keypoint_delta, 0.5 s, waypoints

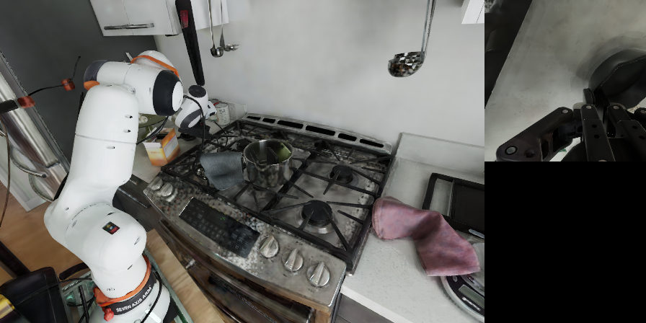R -293 544 1105, -26 79 56, -93 -36 8, 7. Camera 583, -6 56 83, 99 10 0

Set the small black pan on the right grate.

R495478480510497504523502507
